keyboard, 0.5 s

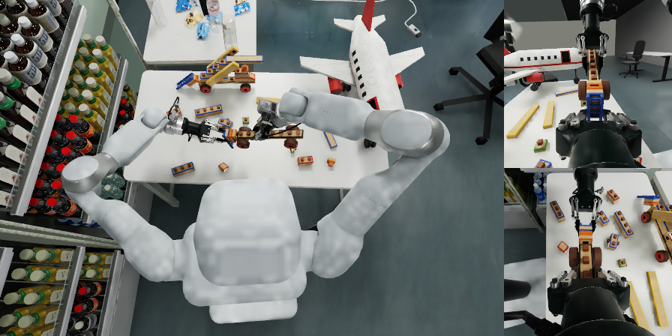R -5 1014 477, -44 90 8, 13 -2 99, 31. L -102 1067 492, 94 30 -14, -15 3 -99, 31. Camera 1216, -1 95 32, 100 1 0

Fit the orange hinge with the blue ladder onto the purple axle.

R> r1 x31 L> a12 r6 w2 i3 j17 x31
